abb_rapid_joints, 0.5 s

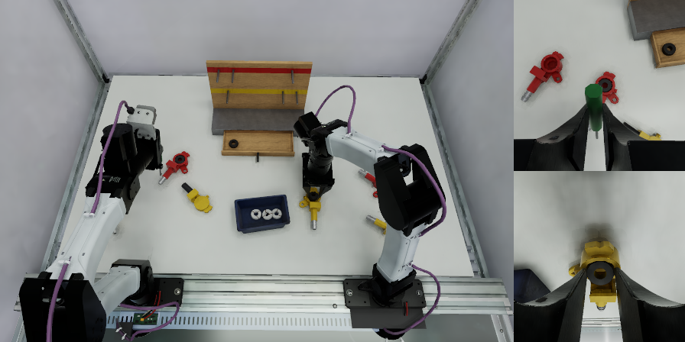R joints 28 107 73 -52 2 31, 275 -145 35, 7 -1 -100, -5 -100 1, 30. L joints -2 58 39 -9 6 3, 330 279 175, 88 -13 -47, -15 -99 -1, 15. Camera -174 16 938, 50 0 -87, 1 -100 0
T_ROB_R: MoveAbsJ [28.0,107.5,72.9,-52.3,1.9,30.7], vmax, fine, tool0;
T_ROB_R: g_MoveTo 29.9;
T_ROB_L: MoveAbsJ [-1.9,57.8,39.2,-8.8,5.8,3.3], vmax, fine, tool0;
T_ROB_L: g_MoveTo 14.6;

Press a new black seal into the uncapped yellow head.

T_ROB_R: MoveAbsJ [30.8,99.5,65.0,-44.6,6.8,33.0], vmax, fine, tool0;
T_ROB_R: g_MoveTo 0.0;
T_ROB_L: g_MoveTo 0.0;
